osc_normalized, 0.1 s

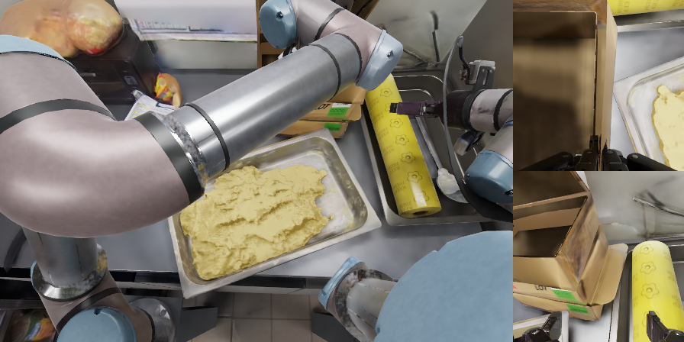R 521 -330 234, 60 37 -71, 23 -93 -29, 87. L 595 -108 221, 5 0 -100, -100 1 -5, 3. Camera 81 2 769, 43 4 -90, 4 -100 -3

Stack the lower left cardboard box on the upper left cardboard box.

[0.000, 0.000, 0.000, 0.000, 0.000, 0.000, -1.00, 0.000, 0.000, 0.000, 0.000, 0.000, 0.000, 0.99]
